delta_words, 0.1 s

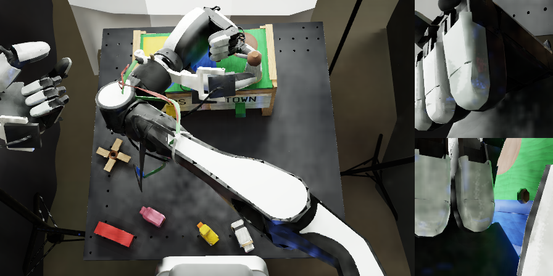R 42 689 388, 69 72 -10, -16 2 -99, 25, tips 39 97 68, 41 47 73, 22 74 4, 36 74 -10, 49 73 -28. L -272 623 376, 51 -25 82, 34 94 8, 35, tips 24 -101 84, 23 -39 86, 23 -73 23, 39 -70 12, 57 -68 2. Camera 839, -4 94 35, 100 5 0

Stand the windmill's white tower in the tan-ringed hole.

R down 1 away 1 tipaway 0 close 25i500500500r500500500 L right 0 tipaway 0 open 6i500500500
